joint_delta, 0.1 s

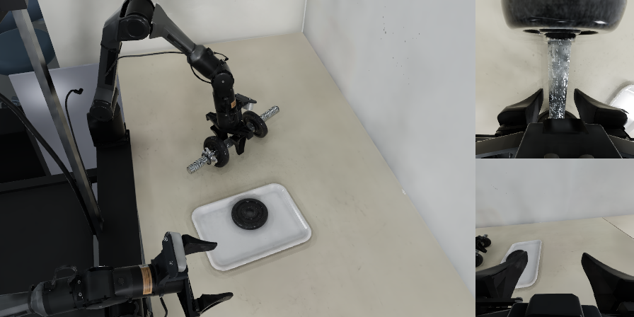R joints -1 0 1 22 22 -12, 177 -280 182, 94 9 -32, 5 -99 -14, 100. L joints -15 109 -56 -16 35 -35, 324 185 35, 8 -17 -98, 52 -83 19, 58. Camera 98 -745 994, 17 66 -73, 97 -25 0

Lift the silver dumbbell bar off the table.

L502500506496490512460
